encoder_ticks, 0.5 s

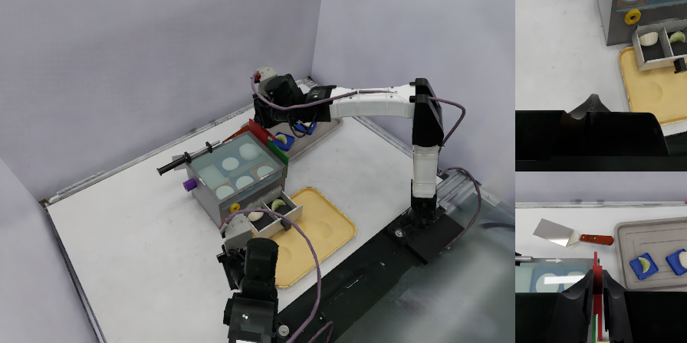R joints 37 108 94 -18 32 19, 470 -64 236, 89 -1 -45, -1 -100 0, 12. L joints -46 17 30 -47 -29 -18, 166 241 166, 85 -18 -49, -20 -98 0, 0. Camera -154 415 903, 52 -39 -76, -61 -80 0
2467,3275,3112,1838,2414,2264,12,1524,2239,2385,1512,1721,1838,0

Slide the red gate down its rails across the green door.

2472,3270,3039,1924,2422,2266,0,1524,2239,2385,1512,1721,1838,0
